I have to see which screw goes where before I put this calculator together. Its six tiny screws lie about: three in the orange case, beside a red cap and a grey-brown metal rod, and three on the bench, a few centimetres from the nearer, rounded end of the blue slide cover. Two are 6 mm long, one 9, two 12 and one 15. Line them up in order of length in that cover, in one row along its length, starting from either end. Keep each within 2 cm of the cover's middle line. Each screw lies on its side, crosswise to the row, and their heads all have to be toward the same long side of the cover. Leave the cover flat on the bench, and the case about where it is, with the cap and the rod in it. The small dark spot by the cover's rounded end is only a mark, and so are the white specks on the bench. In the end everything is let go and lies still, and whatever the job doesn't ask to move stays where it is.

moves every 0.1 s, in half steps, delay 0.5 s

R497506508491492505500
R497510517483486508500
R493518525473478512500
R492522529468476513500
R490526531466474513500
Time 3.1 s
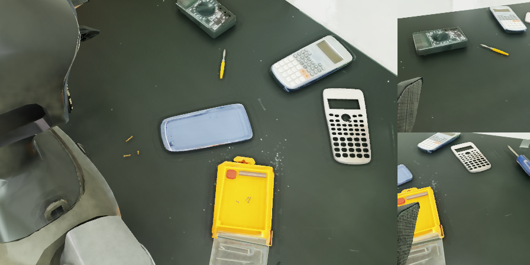C561 R533630275540526588591503458083e474636238 L453634387591527532535493407082e407642334

R490526531464472512500e553456475
R492526532464472509500e557454482
R492526532466472507500
R490526531470472506460
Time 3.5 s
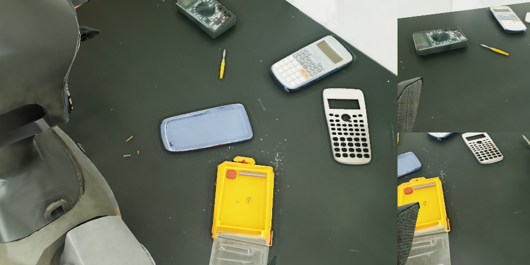C561 R532632279529537588595503468083e479632235 L453634387591527532535493407082e407642334

R493526531470472503460
R495528530469472502460
R495530530468470497462
R495530530469470496475
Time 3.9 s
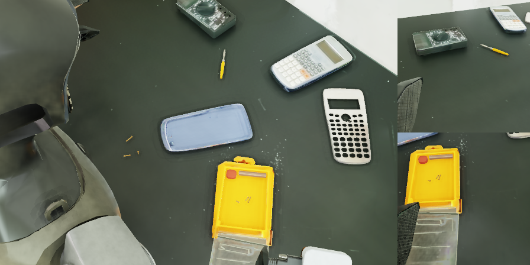C561 R530636285510558581599503485083e489625231 L453634387591527532535493407082e407642334

R496530531470470495490
R497532532472468493500
R496534531473466492500
R496538531475464491500
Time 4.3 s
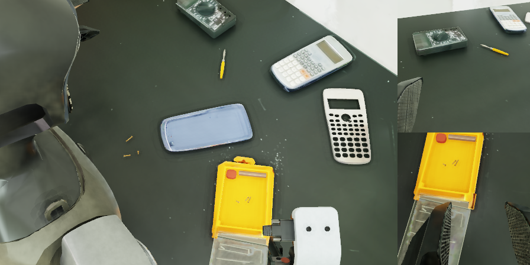C561 R528640291495570571600504503036e499619232 L453634387591527532535493407082e407642334

R496538531476464489500
R495542530478464488500
R495544530478462488500
R496542528483464488500
